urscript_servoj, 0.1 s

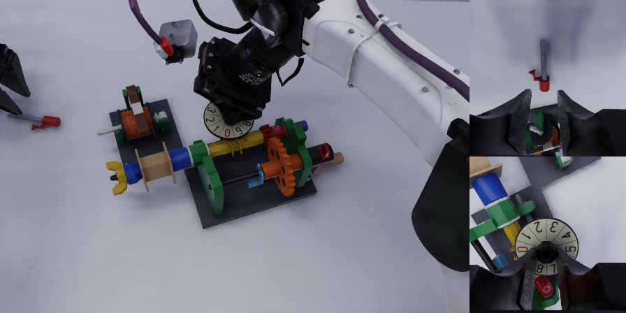R joints 31 125 115 -60 -24 -49, 388 -14 126, 5 50 -87, 100 -9 1, 21. L joints 8 136 119 -74 5 -71, 447 326 57, -1 -8 -100, 98 -17 0, 30. Camera 3 12 706, 47 -5 -88, -1 -100 5
servoj([0.5488, 2.1890, 2.0078, -1.0518, -0.4110, -0.8554]) # right
rq_move(195) # right
servoj([0.1448, 2.3737, 2.0703, -1.2898, 0.0800, -1.2471]) # left
rq_move(169) # left

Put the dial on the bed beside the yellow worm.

servoj([0.5488, 2.1890, 2.0078, -1.0507, -0.4110, -0.8554]) # right
rq_move(160) # right
